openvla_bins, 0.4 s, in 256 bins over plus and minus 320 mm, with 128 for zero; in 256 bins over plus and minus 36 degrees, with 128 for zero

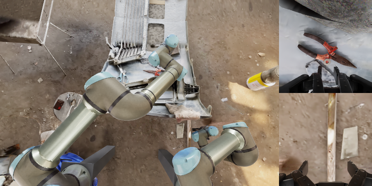R 576 363 1461, 0 21 98, -100 -6 1, 87. L 138 -208 1119, -14 26 95, -95 24 -21, 29. Camera 1715, 0 -21 -98

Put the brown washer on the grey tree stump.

128 128 128 128 128 128 255 128 128 128 128 128 128 83
